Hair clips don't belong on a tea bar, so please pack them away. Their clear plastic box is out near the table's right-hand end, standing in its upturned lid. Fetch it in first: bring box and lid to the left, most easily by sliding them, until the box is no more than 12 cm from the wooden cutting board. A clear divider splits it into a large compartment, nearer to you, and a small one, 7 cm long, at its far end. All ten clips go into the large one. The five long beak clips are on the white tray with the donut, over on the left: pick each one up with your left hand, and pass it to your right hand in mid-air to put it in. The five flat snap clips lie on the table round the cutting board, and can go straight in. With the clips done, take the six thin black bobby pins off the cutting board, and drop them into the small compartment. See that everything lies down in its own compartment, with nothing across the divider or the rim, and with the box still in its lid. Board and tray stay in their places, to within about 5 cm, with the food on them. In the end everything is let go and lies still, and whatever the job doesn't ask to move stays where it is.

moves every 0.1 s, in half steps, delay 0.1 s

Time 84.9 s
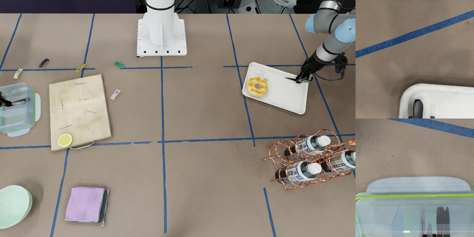C565 R327694356533594510472500596008 L661701400500600500469500405024

L500506500
hold
hold
L502502502
L504502502500500500476
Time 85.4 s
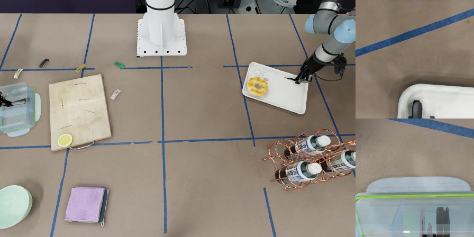C565 R327694357533594510472500596008 L661701399500600500469500405024

L504502502500500500476
R500502500500500502514 L504502502500500500476
R500502500500500502512 L504502502
R500476500500500502512 L502476502500500500485
R502450502500500500512 L502450502500500500489
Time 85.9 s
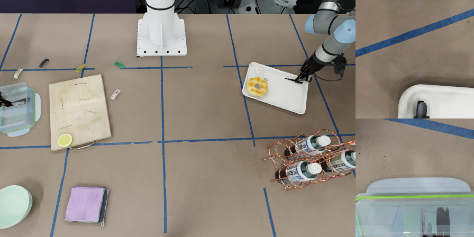C565 R327694356533594509472500596008 L661701400500600500469499405011

R510402502500500500511 L478408497502498500489
R516360501 L454374492502496500489
R568360505500502500514 L401382482502494504490
R616374509500506500514 L355400474502490506490
R666408513500508498514 L317426468502488508490
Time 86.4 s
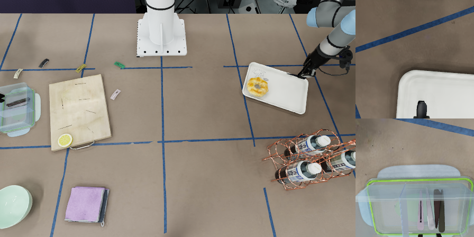C565 R330680357532594510473500596020 L656689398499600500470500405011

R697438517500510498514 L293446463502486508490
R717462520500510500508 L278460460504486508490
R729474518500510500500 L274466458504484508490
R735480518498510500500 L270468458502484510490
R737482519498510498500 L270470458502484510490
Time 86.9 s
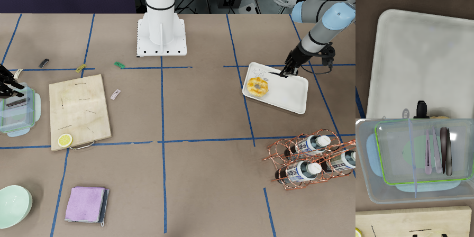C565 R358670359533594508478500597034 L625681392495600501477500403011

R737484521498510498500 L270470458502484510490
R737484521500510498500 L268472458502486510490
R737484521500510498500 L268472458502486510490
R737484521500510500500 L268472458502486510490
R737484521500510500500 L268470456502486510490
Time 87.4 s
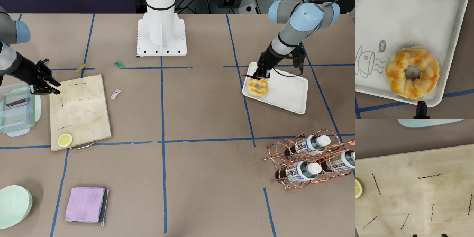C565 R394668361533594506483500599034 L591677386490599501485500401011

R739486521500510500500 L268470456502484510490
R739486523500510498500 L270472456502484508490
R737486522500510498500 L270474456502484508490
R737484522500510498500 L270474458502484508490
R737484521500510500500 L270474458502484510490
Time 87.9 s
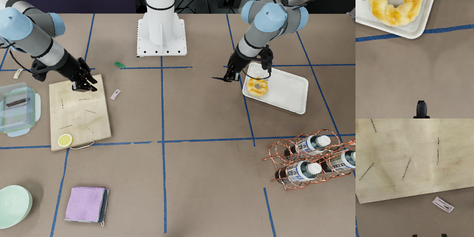C565 R429666364534594504488500599034 L556673379485599501493500400011

R729486520500510500500 L270472458500484510490
R721488520500510500500 L270472456500484510490
R695492517500510500500 L274474458500486508490
R671496516500508500500 L279476462500486508490
R644502512 L301482469500490506490
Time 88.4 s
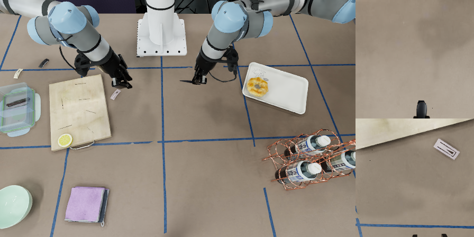C565 R463664366534594502493500600034 L521669372480598500501500400011

R624508509 L323486478500494504490
R602512509 L358492486
R586514508 L388494491
R560512505 L426498495
R540508504 L454498498
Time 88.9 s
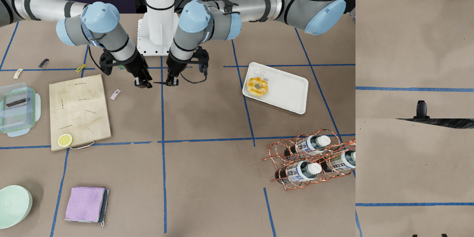C565 R480666368534594501495501600034 L496667369478597499504500400011

R522504503 L476500499
R512502503 L488500499
R506502502500500500466 L494500500
R504500500500500500466
R502500500500500500466
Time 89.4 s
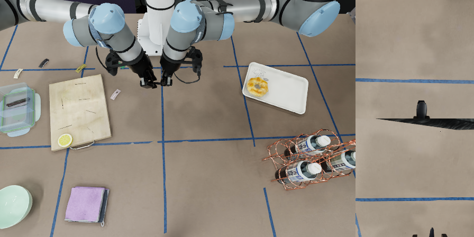C565 R484666368534594501495501600034 L492667368478597499504500400011

hold
R500500500500500500473
R500500500500500500488
R500500500500500500493
R500500500500500500493
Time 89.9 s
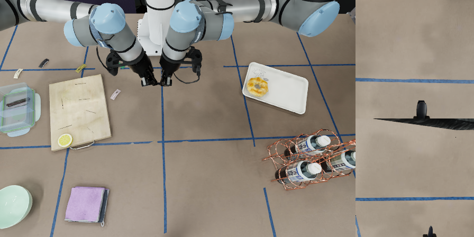C565 R484666368534594501495500600007 L492667368478598499504500400011

R500500500500500500493 L502500502502500500514
L502500502502500500513
R472498497 L530498503500500500513
R444498496 L558494503500500500513
R390498491 L612488507500506498511
